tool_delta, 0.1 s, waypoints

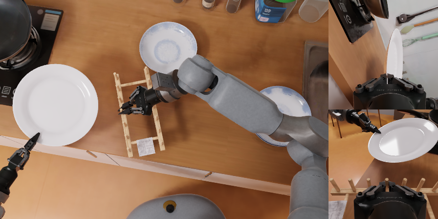R -139 956 271, -77 62 -16, -20 0 98, 9. L -391 953 196, 44 17 88, 32 -95 2, 3. Camera 1058, 0 96 28, 100 0 0

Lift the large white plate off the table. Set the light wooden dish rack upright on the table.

R511526532503501497491 L516509500489490512497
